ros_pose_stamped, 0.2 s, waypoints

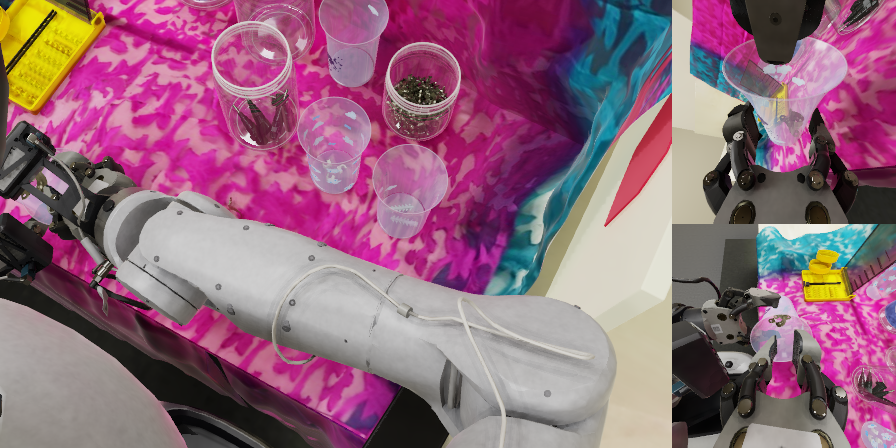R 265 231 169, 11 84 -52, 99 -9 6, 21. L 255 293 115, 98 11 -13, -4 -61 -79, 69. Camera 136 -182 946, 28 15 -95, 48 -88 0
right_pose: {position: {x: 0.2647, y: 0.2311, z: 0.1688}, orientation: {x: -0.633, y: -0.601, z: -0.378, w: 0.308}}
right_gripper: {position: 0.0212}
left_pose: {position: {x: 0.2546, y: 0.2927, z: 0.1149}, orientation: {x: -0.692, y: 0.296, z: -0.572, w: 0.324}}
left_gripper: {position: 0.0693}

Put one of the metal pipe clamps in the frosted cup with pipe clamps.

right_pose: {position: {x: 0.2690, y: 0.2058, z: 0.1908}, orientation: {x: -0.611, y: -0.633, z: -0.370, w: 0.299}}
right_gripper: {position: 0.0220}
left_pose: {position: {x: 0.2545, y: 0.2926, z: 0.1148}, orientation: {x: -0.692, y: 0.297, z: -0.573, w: 0.324}}
left_gripper: {position: 0.0282}
